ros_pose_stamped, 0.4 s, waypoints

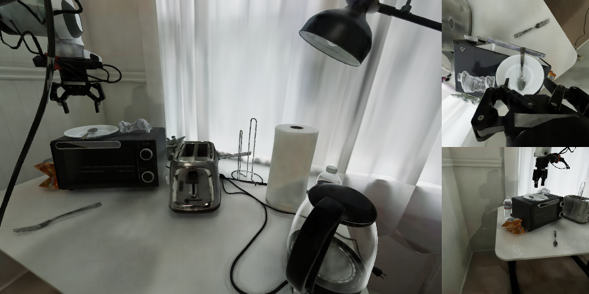R 599 407 297, 0 0 -100, -66 75 0, 84. Camera 152 -275 416, 89 31 -34, 34 -94 2
pose: {position: {x: 0.5993, y: 0.4073, z: 0.2968}, orientation: {x: 0.355, y: -0.935, z: 0.000, w: 0.002}}
gripper: {position: 0.0840}

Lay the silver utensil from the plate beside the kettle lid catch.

pose: {position: {x: 0.5984, y: 0.4023, z: 0.2602}, orientation: {x: 0.359, y: -0.933, z: 0.000, w: 0.001}}
gripper: {position: 0.0314}
